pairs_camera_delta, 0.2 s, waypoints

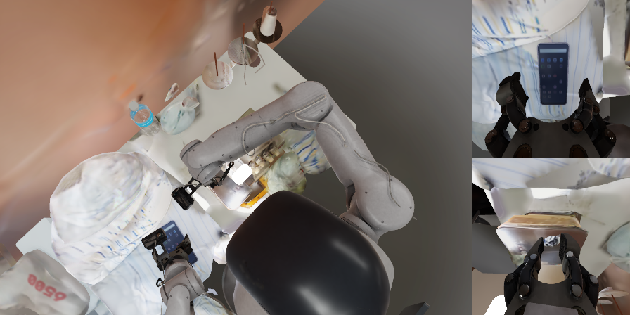R -101 73 1141, -3 27 96, -68 -71 18, 30. L -212 294 1132, -29 -22 93, 84 -53 13, 102. Camera 1269, 0 -20 -98

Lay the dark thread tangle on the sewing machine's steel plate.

R: position x=+9 y=-1 z=+14 rotation rx=+1.4 ry=-0.2 rz=-1.0 grip=-30 | L: position x=+0 y=+0 z=+0 rotation rx=-0.3 ry=-0.1 rz=+0.1 grip=+1
